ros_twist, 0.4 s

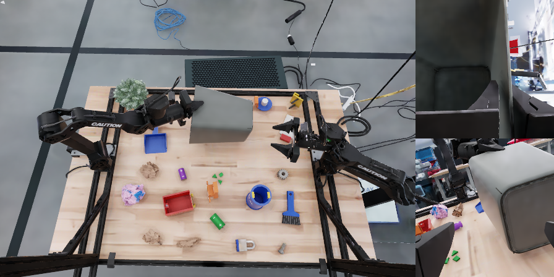R 73 -226 173, 19 98 -9, 94 -21 -25, 80. L 175 53 227, 47 -86 -18, -1 -21 98, 3. Camera -312 22 1031, 40 0 -92, 2 -100 0

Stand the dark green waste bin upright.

right_twist: {linear: {x: 0.001, y: 0.000, z: 0.001}, angular: {x: 0.00, y: 0.00, z: 0.00}}
right_gripper: {position: 0.080}
left_twist: {linear: {x: 0.011, y: -0.058, z: 0.049}, angular: {x: 0.43, y: -0.42, z: -0.38}}
left_gripper: {position: 0.000}
